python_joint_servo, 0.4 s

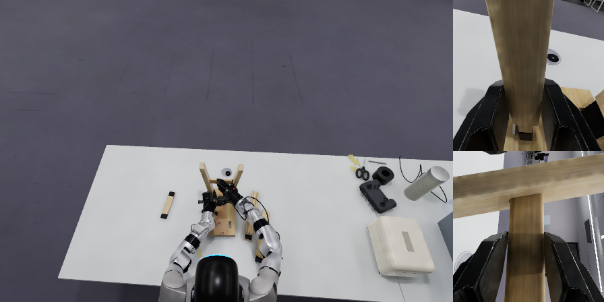R joints -60 -27 56 45 -21 -18 -6, 461 12 162, 72 68 -12, 16 0 99, 28. L joints -39 7 -34 30 -46 6 34, 456 45 79, 95 -5 -30, 1 -98 20, 21. Camera -97 -5 1207, 57 -1 -82, 2 -100 3
right.servo_j([-1.046, -0.466, 0.985, 0.792, -0.366, -0.312, -0.107])
right.gripper.move(0.028)
left.servo_j([-0.681, 0.126, -0.592, 0.521, -0.797, 0.112, 0.597])
left.gripper.move(0.021)

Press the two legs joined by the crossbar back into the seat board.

right.servo_j([-1.042, -0.468, 0.992, 0.797, -0.364, -0.319, -0.104])
right.gripper.move(0.000)
left.servo_j([-0.680, 0.129, -0.593, 0.521, -0.797, 0.115, 0.596])
left.gripper.move(0.000)
